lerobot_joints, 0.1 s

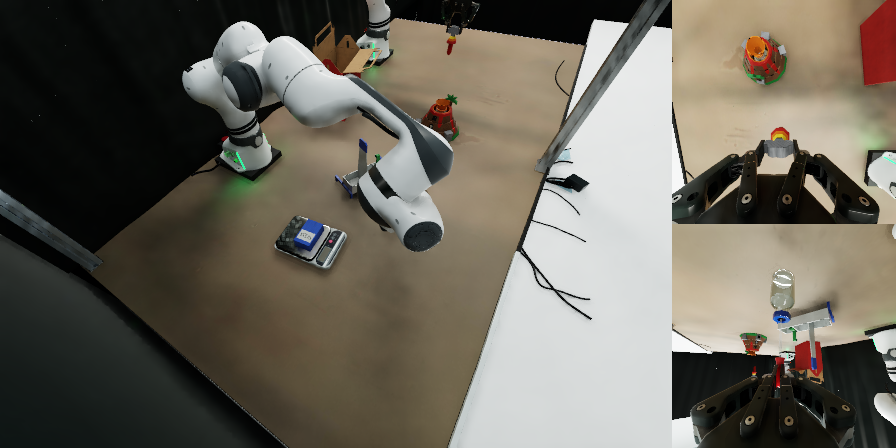R joints -17 59 -1 -56 44 63 42, 607 -504 206, -46 79 -42, -86 -51 -1, 7. L joints -18 -3 -11 -121 0 119 61, 469 267 299, 0 0 -100, -100 -1 0, 49. Camera 811 -1087 771, -37 48 -80, 84 54 -6
{"right_j1.pos": -16.6, "right_j2.pos": 58.7, "right_j3.pos": -0.9, "right_j4.pos": -55.9, "right_j5.pos": 44.5, "right_j6.pos": 63.5, "right_j7.pos": 42.0, "right_grip.pos": 8, "left_j1.pos": -18.1, "left_j2.pos": -3.3, "left_j3.pos": -11.2, "left_j4.pos": -121.3, "left_j5.pos": -0.4, "left_j6.pos": 118.7, "left_j7.pos": 60.8, "left_grip.pos": 54}

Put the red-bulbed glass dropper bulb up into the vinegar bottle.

{"right_j1.pos": -16.4, "right_j2.pos": 59.6, "right_j3.pos": -1.0, "right_j4.pos": -55.7, "right_j5.pos": 44.2, "right_j6.pos": 64.0, "right_j7.pos": 41.3, "right_grip.pos": 0, "left_j1.pos": -18.1, "left_j2.pos": -3.3, "left_j3.pos": -11.2, "left_j4.pos": -121.3, "left_j5.pos": -0.4, "left_j6.pos": 118.7, "left_j7.pos": 60.8, "left_grip.pos": 9}
